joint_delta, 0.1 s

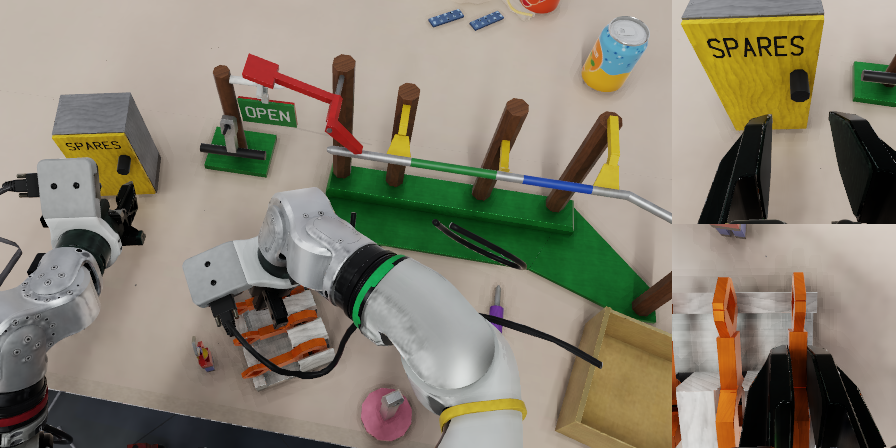R joints -95 -13 89 34 31 17 67, 278 75 39, -17 29 -94, 82 57 3, 9. L joints -19 29 21 -32 -58 69 39, 344 254 106, 87 24 -42, 27 -96 0, 32. Camera 75 -59 662, 45 10 -89, 22 -97 0

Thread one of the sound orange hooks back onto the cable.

R487492494487506510508491 L500500500500500500500501
